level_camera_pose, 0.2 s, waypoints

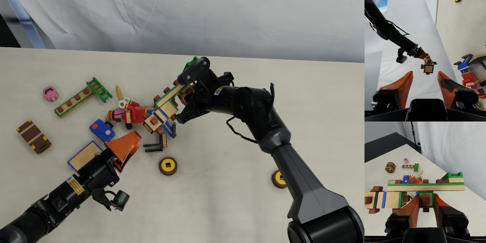R 15 733 450, -52 69 50, 70 1 71, 31. L -107 722 318, 71 4 70, -19 97 13, 60. Camera 989, 0 89 46, 100 0 0
R504683362448569550570501571031 L473681330571504570481597513060

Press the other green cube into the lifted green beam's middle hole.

R504685362448571548570504571000 L475681332571504571478596516060
